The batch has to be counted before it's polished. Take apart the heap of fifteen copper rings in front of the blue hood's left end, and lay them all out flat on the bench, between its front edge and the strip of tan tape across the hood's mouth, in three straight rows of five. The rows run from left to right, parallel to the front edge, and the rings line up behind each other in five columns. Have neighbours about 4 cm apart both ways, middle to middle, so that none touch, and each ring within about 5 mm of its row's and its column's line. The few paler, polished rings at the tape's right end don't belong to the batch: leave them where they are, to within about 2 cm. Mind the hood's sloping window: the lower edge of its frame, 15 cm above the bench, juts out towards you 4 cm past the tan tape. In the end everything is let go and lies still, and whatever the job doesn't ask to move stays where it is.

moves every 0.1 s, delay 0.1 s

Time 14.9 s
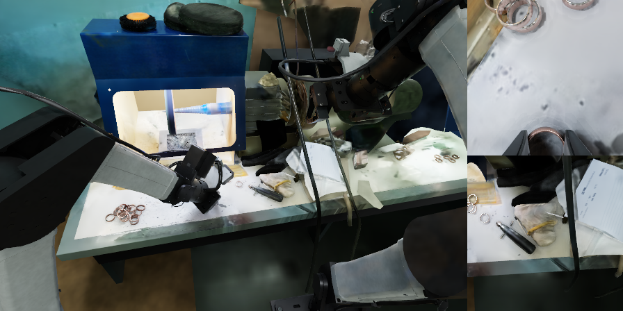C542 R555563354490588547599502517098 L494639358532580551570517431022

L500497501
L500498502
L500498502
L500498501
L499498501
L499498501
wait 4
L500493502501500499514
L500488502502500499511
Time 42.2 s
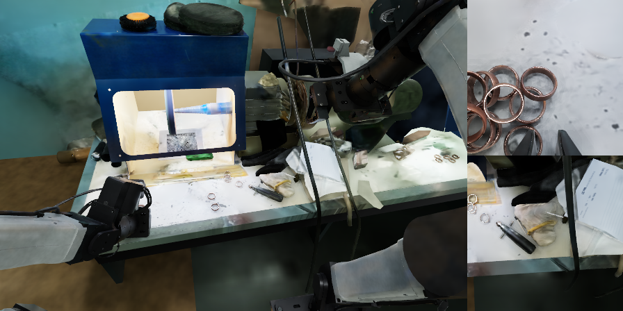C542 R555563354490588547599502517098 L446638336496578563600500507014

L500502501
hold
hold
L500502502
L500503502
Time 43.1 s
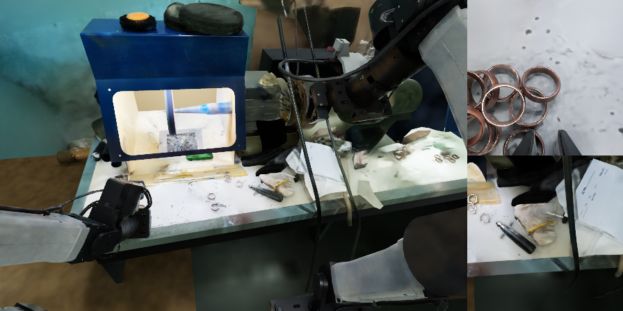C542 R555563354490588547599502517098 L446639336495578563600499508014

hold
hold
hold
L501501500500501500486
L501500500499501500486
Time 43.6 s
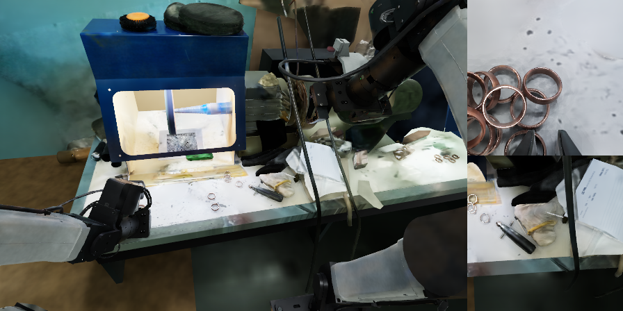C542 R555563354490588547599502517098 L446639337495577563600499508009

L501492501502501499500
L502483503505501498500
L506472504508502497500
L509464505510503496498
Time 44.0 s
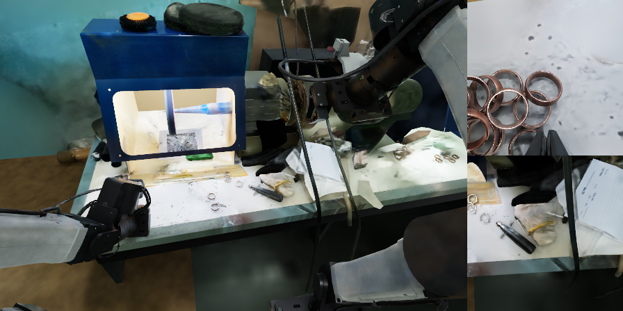C542 R555563354490588547599502517098 L446637337496576565600499508003

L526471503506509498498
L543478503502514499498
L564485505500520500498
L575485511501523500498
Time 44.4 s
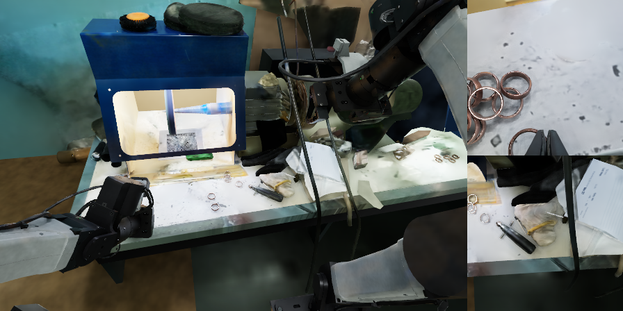C542 R555563354490588547599502517098 L453633335503575566600498498003

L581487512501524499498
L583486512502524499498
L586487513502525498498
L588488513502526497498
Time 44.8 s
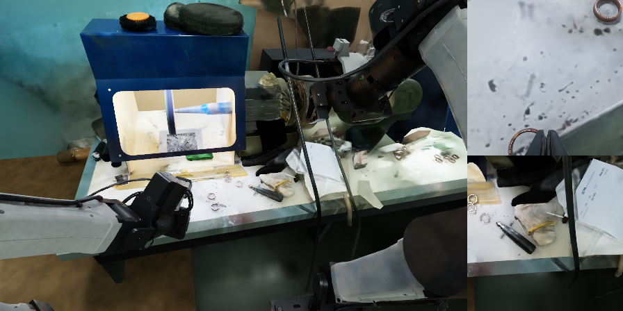C542 R555563354490588547599502517098 L477633337517578560596500472003

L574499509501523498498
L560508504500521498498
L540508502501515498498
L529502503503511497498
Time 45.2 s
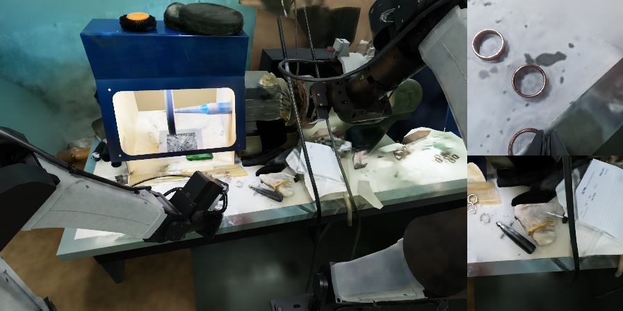C542 R555563354490588547599502517098 L496637338529579554588500452003

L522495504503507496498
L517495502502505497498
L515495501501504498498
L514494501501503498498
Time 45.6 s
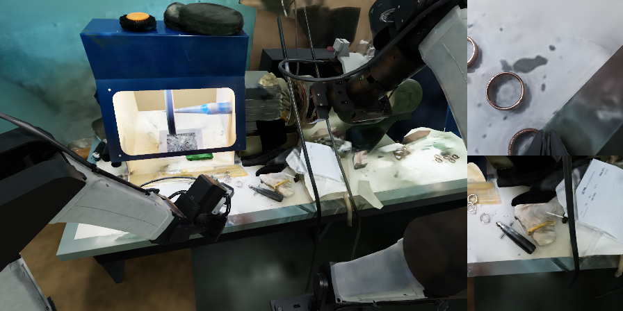C542 R555563354490588547599502517098 L498639339532578553586500448003

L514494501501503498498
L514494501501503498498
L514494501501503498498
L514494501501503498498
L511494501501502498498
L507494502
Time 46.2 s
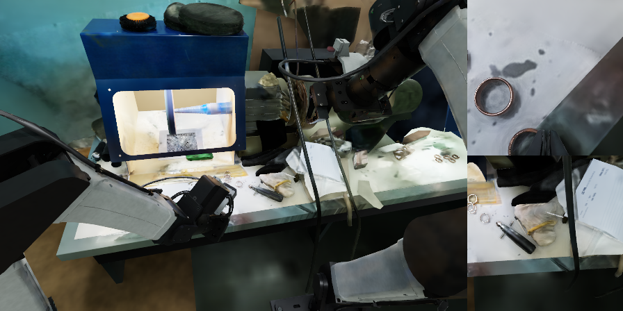C542 R555563354490588547599502517098 L500639339533578553585500447003

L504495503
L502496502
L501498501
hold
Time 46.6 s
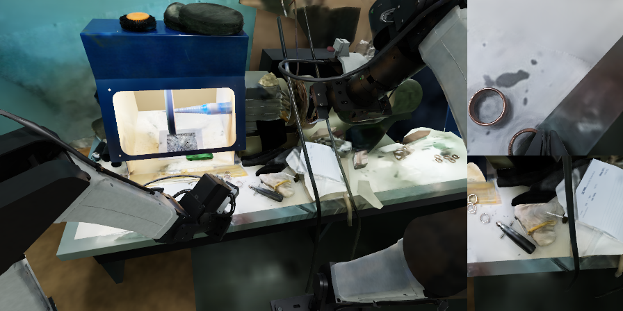C542 R555563354490588547599502517098 L502638339535577553584499446003

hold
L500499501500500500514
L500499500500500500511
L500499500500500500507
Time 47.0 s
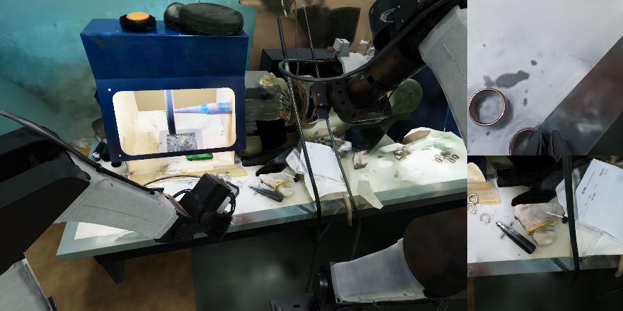C542 R555563354490588547599502517098 L502638339535577553584499446010

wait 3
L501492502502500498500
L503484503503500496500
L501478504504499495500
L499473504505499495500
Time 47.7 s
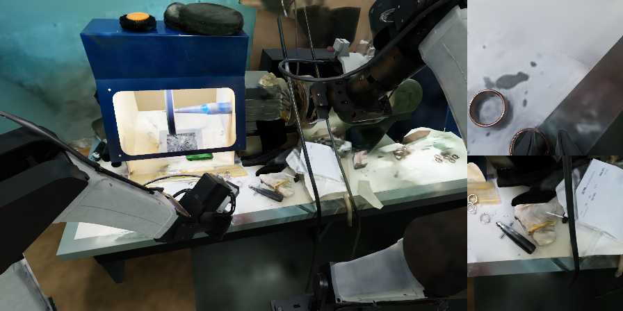C542 R555563354490588547599502517098 L502637339536577554584499446014

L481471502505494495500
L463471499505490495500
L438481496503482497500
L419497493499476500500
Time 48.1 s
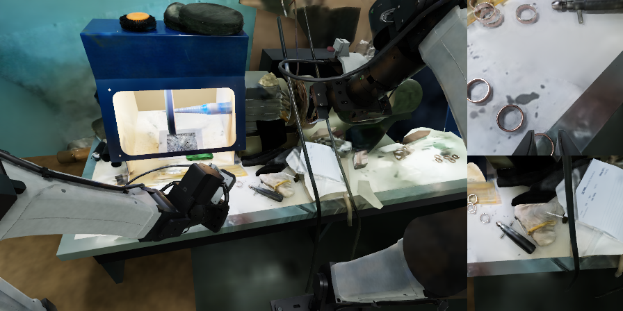C542 R555563354490588547599502517098 L498625340539570560586497449014

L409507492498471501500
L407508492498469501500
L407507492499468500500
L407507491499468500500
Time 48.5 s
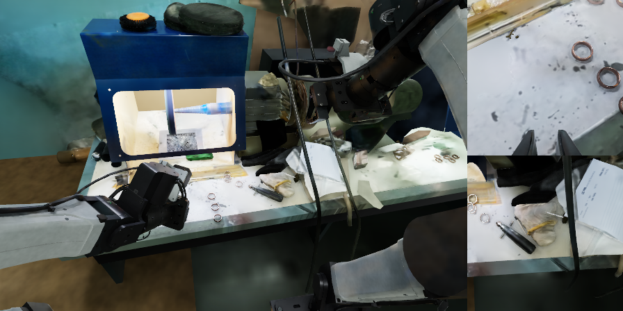C542 R555563354490588547599502517098 L472623339522570568596496473014

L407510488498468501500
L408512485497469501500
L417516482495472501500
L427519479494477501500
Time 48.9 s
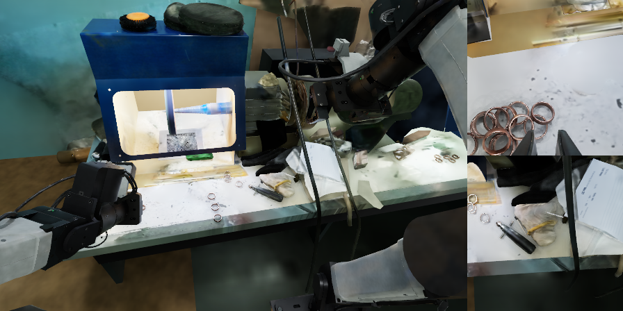C542 R555563354490588547599502517098 L441622338497570572599496509014

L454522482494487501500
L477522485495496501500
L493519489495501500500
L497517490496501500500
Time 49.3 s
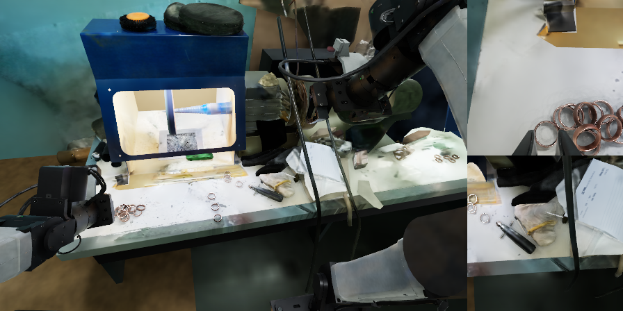C542 R555563354490588547599502517098 L426624335484571568597497525014

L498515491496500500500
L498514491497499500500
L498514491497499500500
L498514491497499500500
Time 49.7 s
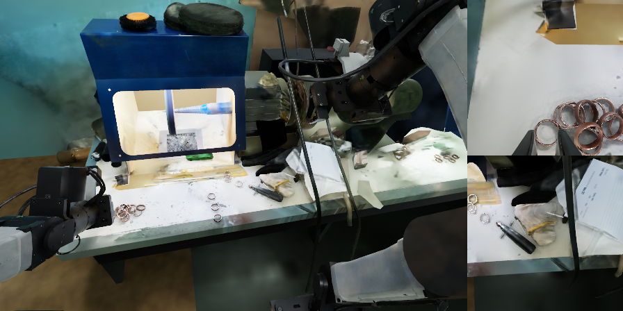C542 R555563354490588547599502517098 L426625335485572568597497524014

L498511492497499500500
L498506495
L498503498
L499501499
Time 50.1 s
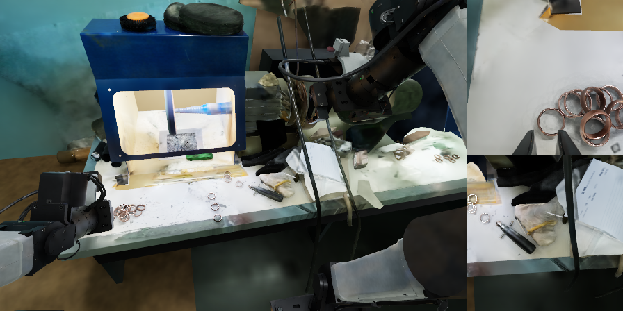C542 R555563354490588547599502517098 L426628333485573566597498525014

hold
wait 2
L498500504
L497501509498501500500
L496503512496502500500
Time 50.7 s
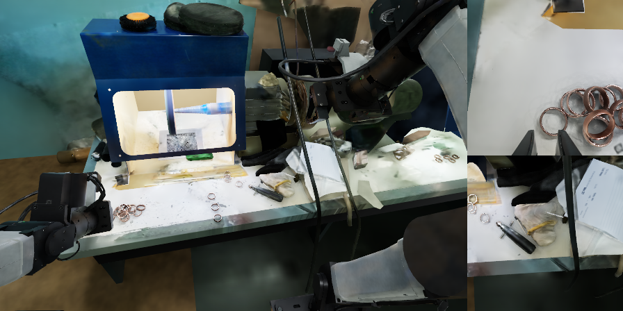C542 R555563354490588547599502517098 L425629333484574565597498525014

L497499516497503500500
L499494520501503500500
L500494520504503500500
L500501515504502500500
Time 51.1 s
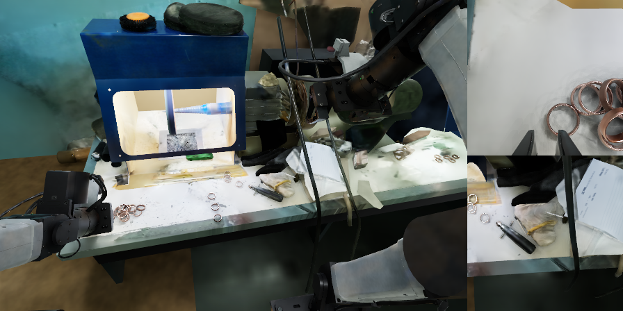C542 R555563354490588547599502517098 L424634334485579560597500524014

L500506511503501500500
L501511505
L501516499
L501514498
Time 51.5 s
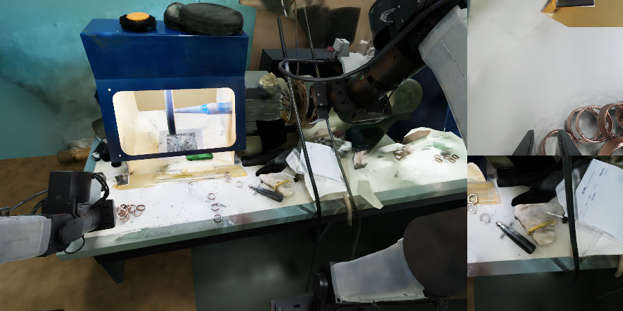C542 R555563354490588547599502517098 L424636338486576563597499523014

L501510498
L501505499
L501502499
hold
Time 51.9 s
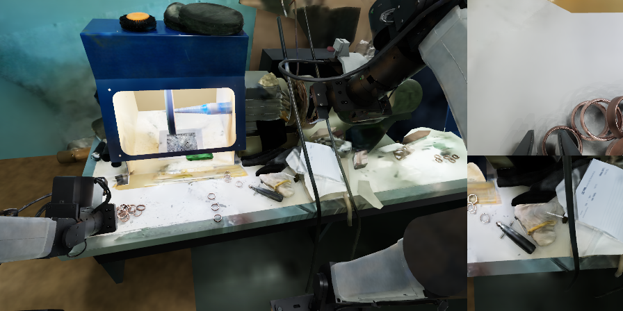C542 R555563354490588547599502517098 L424639337486577563597499523014

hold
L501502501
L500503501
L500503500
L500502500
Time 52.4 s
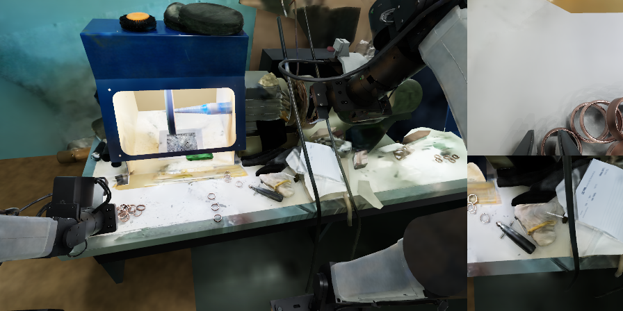C542 R555563354490588547599502517098 L424639337486577563597499523014

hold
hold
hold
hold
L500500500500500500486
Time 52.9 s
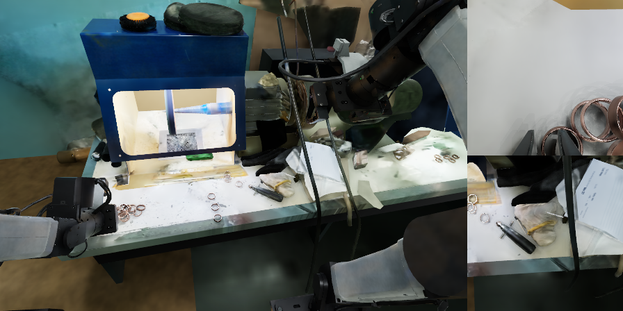C542 R555563354490588547599502517098 L424639337486577562597499523014

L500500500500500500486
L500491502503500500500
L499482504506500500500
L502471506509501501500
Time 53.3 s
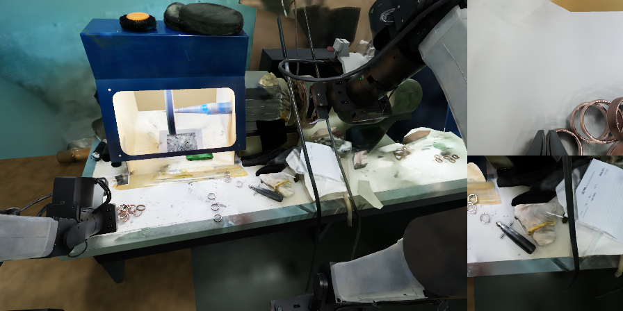C542 R555563354490588547599502517098 L424639337486576563597499523003

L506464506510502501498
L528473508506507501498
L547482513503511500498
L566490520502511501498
